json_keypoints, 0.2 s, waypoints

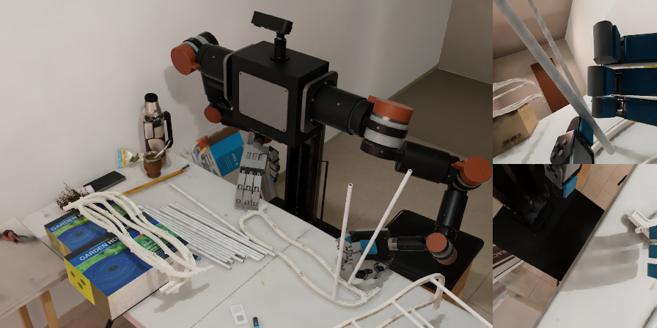R 42 -26 52, -24 -8 -97, -97 8 23, 141, tips -102 -34 149, -164 -200 127, -134 -218 125, -105 -236 123. L 261 534 102, 98 14 11, 12 -98 12, 0, tips -98 74 130, -84 90 117, -48 86 87, -23 101 76. Camera 1417 1106 1380, -62 -55 -56, -67 75 0
{"right": {"points": [70.7, -16.5, 168.3, 120.3, -32.7, 33.7, -35.5, -19.2, 70.6], "thumb": [-101.7, -34.1, 149.3], "index": [-163.5, -200.1, 127.4], "middle": [-134.3, -218.4, 125.2], "ring": [-104.6, -235.8, 123.5]}, "left": {"points": [142.8, 517.6, 88.4, 262.1, 524.0, 103.2, 259.7, 543.7, 100.8], "thumb": [-97.5, 74.1, 129.7], "index": [-83.7, 90.3, 117.3], "middle": [-47.8, 86.1, 86.8], "ring": [-23.4, 101.0, 76.2]}}

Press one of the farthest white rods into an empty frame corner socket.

{"right": {"points": [70.5, -16.3, 165.5, 120.9, -32.5, 30.8, -36.1, -19.1, 67.6], "thumb": [-101.8, -34.5, 149.2], "index": [-163.2, -199.6, 127.7], "middle": [-134.2, -218.2, 125.4], "ring": [-104.1, -235.0, 124.0]}, "left": {"points": [128.6, 547.5, 103.0, 247.3, 567.2, 103.7, 242.4, 586.6, 102.2], "thumb": [-97.6, 74.2, 129.7], "index": [-84.1, 90.9, 117.8], "middle": [-47.9, 86.4, 87.4], "ring": [-23.5, 101.2, 76.8]}}
